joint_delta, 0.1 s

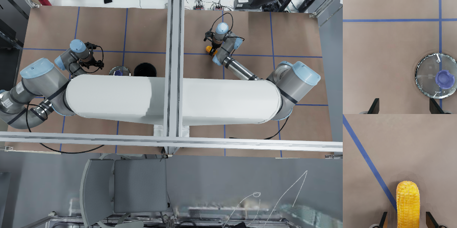R joints 50 -56 72 -74 122 -9, 611 -320 24, -1 0 -100, 86 -51 -1, 70. L joints -56 -79 -119 -104 -126 -45, 385 544 169, 0 0 -100, -1 -100 0, 87. Camera -248 11 1616, 21 -1 -98, 2 -100 1

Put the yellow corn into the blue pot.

R498501493508499503501 L500500500500500500501
